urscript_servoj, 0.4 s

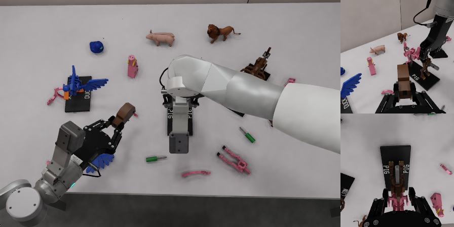R joints 99 14 -113 -77 -11 -24 62, 505 -34 116, 20 0 -98, 3 100 0, 39. L joints -15 79 52 -123 -63 -9 13, 441 125 161, 78 -58 -26, -60 -80 0, 21. Camera 156 -5 848, 41 0 -91, -3 -100 -1
servoj([1.7207, 0.2514, -1.9663, -1.3491, -0.1944, -0.4244, 1.0735]) # right
rq_move(119) # right
servoj([-0.2664, 1.3770, 0.9038, -2.1390, -1.0963, -0.1525, 0.2198]) # left
rq_move(182) # left

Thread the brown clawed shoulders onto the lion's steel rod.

servoj([1.7007, 0.2288, -2.0020, -1.3176, -0.2061, -0.4212, 1.0304]) # right
rq_move(118) # right
rq_move(255) # left
